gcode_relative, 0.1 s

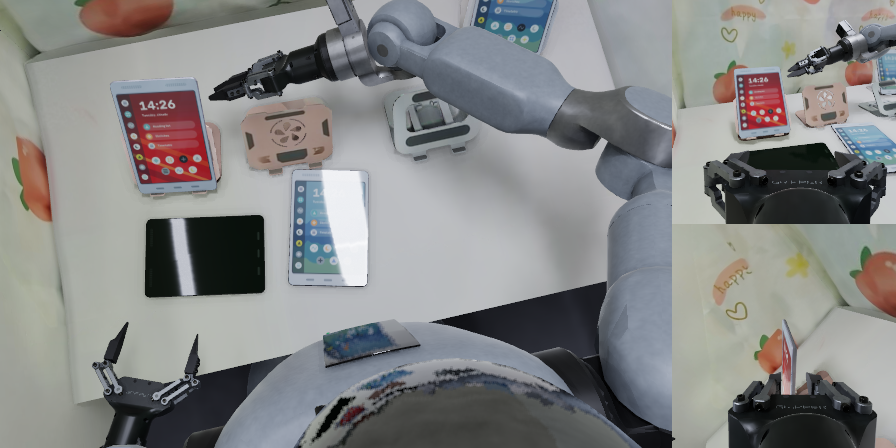R 498 119 148, 5 96 -29, 68 -24 -69, 29. L 164 265 140, 87 -36 -34, -38 -93 0, 102. Camera 99 23 1005, 18 -4 -98, -22 -98 0

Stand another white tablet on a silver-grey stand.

T1 G91 G1 X-3.5 Y-1.8 Z2.4 A-0.9 B2.0 C-3.1 S17.0
